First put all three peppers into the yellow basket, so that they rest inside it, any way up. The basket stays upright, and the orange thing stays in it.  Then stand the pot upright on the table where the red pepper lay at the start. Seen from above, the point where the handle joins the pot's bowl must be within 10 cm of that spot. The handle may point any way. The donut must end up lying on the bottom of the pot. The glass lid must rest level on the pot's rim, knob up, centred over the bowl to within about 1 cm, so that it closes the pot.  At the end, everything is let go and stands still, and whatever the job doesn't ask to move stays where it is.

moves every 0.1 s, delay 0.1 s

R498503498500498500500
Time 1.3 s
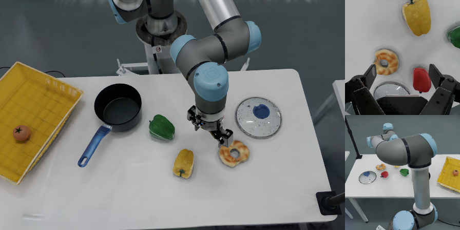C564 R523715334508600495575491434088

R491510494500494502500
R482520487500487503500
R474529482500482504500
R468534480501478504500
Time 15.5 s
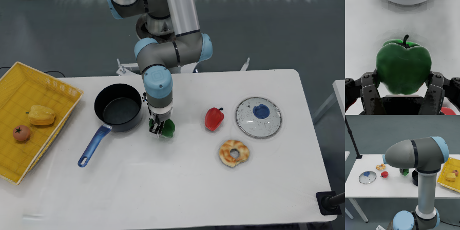C564 R485739356500600501462501407067

R471440484499507500490
R463445482499509500490
R458450479499510500490
R458449479500509500490
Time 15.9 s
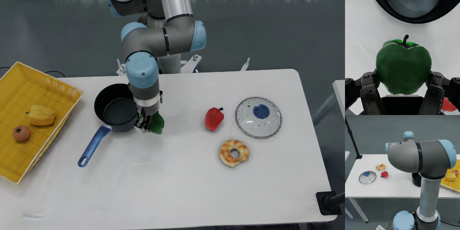C564 R475721351500600500455500411067

R474467486500506500490
R489486494
hold
hold
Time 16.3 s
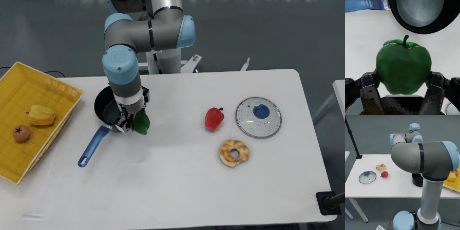C564 R466711347500600500449500414067

hold
R492501498500501500490
R471502492500505500490
R439503484500512500490
R407505480500518500490
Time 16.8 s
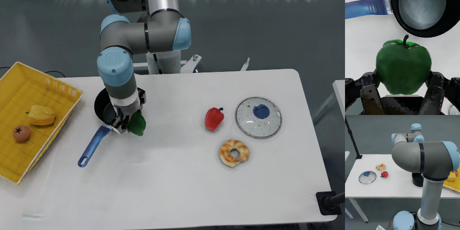C564 R460711345500600500446500416067

R378509484500523500490
R356513494500526500490
R341516508500529500490
R396511511500519500490
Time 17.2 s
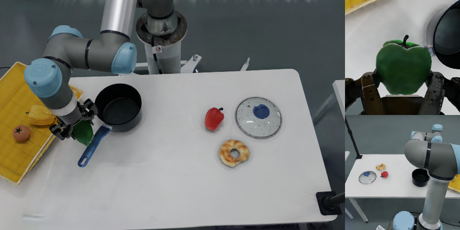C564 R416715341500600500424500435067

R395513522500519500490
R386515534500519500490
R398513531500517500490
R412513536500515500490
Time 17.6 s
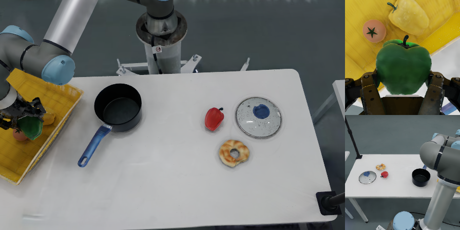C564 R368721352500600500409500460067

R417513541500515500490
R403516552500518500490
R441510535500511500490
R474505516500505500490
